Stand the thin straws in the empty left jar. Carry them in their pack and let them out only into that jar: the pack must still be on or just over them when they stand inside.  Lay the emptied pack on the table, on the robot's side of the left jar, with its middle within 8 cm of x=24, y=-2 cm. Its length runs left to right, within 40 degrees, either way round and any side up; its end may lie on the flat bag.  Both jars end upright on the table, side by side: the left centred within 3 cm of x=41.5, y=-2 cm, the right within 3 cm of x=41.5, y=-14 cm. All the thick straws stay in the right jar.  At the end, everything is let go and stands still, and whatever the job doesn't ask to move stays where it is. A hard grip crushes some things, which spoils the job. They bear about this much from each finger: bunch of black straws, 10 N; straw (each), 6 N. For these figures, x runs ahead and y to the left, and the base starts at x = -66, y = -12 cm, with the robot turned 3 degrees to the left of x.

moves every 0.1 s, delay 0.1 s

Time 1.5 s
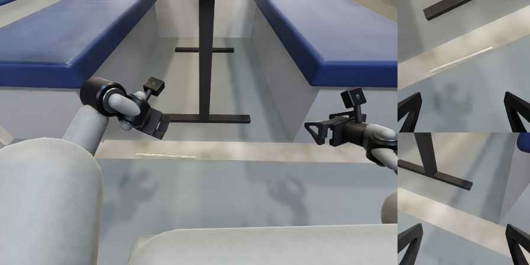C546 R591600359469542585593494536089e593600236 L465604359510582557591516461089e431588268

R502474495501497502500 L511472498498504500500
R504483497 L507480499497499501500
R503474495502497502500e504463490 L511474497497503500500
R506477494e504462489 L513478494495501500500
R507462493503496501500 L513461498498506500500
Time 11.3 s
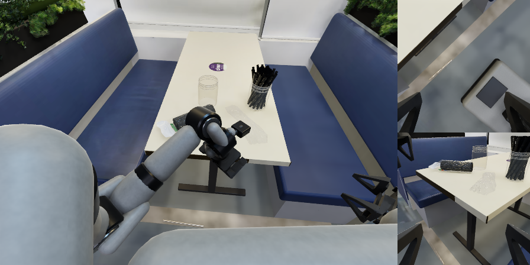C546 R608629321430508571571500570089e582603222 L521631341527593526567501426089e453592280

B519501507
B519501507
B520501508
B520502508
B520502507
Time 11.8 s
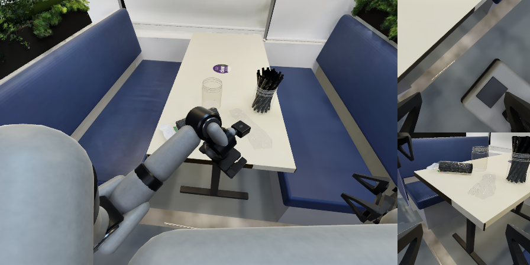C546 R608629321430508571571500570089e582603221 L521631341527593526567501426089e453592280

B519502507
B519502507
B519501507
B519501507
B519501507
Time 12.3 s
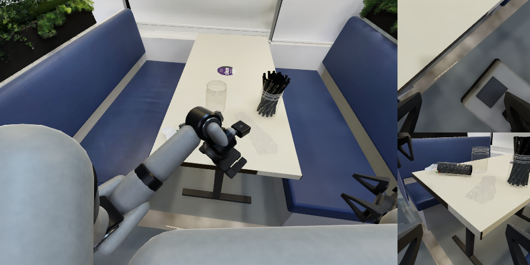C546 R608629321430508571571500570089e582603222 L521631341527593526567501426089e453592280

B519502507
B519502507
B519502507
B520502507
B520501508
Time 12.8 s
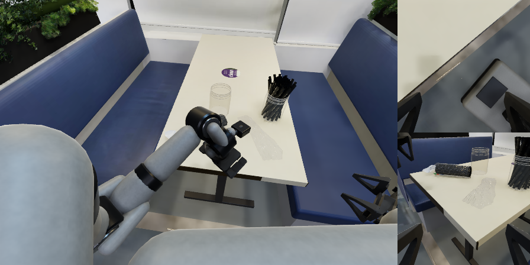C546 R608629321430508571571500570089e582603222 L521631341527593526567501426089e453592280

B520501507
B519501507
B519502507
B519502507
B519502507
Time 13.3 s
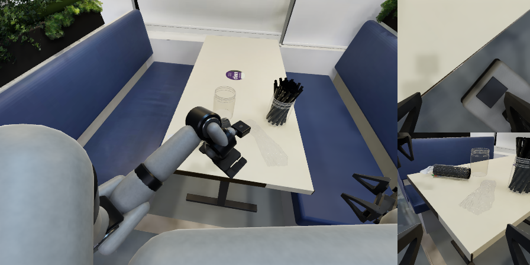C546 R608629321430508571571500570089e582603222 L521631341527593526567501426089e453592280

B519502507
B519501507
B519501507
B519501507
B520502507
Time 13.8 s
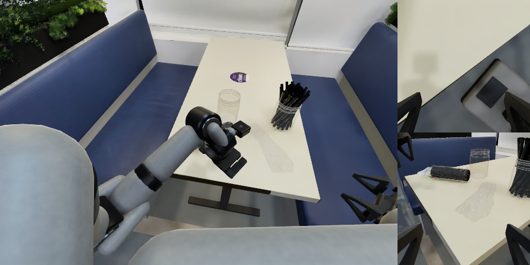C546 R608629321430508571571500570089e582603222 L521631341527593526567501426089e453592280

B520502508
B520502508
B519502507
B519501507
B519501507
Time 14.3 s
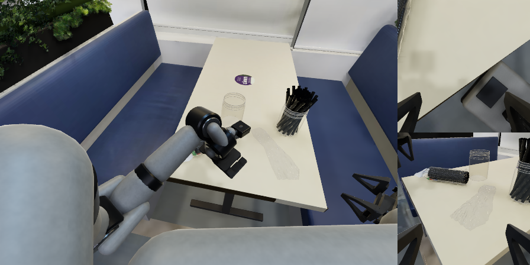C546 R608629321430508571571500570089e582603222 L521631341527593526567501426089e453592280

B519501507
B519501507
B519502507
B519502507
B520502507
